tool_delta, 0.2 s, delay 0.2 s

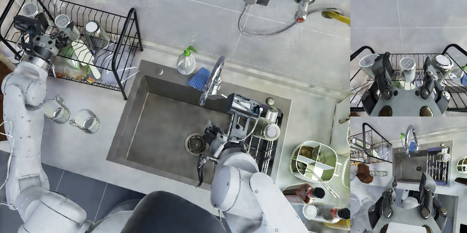R 112 724 172, -3 75 66, 93 27 -25, 62. L -367 835 548, 29 3 96, 96 0 -29, 81. Camera 1173, 0 96 27, 100 0 0

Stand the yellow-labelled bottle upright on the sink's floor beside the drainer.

R500500500500500500501 L563517435500501501501
